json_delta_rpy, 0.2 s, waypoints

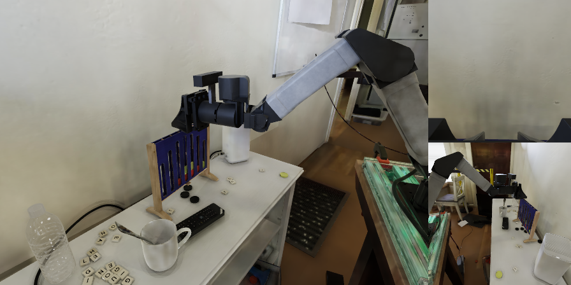R 632 14 284, 98 -21 -4, -21 -98 1, 44. Camera 318 567 504, 32 -85 -41, -94 -35 0

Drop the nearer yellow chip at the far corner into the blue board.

{"arm": {"position": {"x": -45.0, "y": 4.3, "z": 7.0}, "rotation": {"roll": 0.6, "pitch": 0.7, "yaw": -0.3}}}
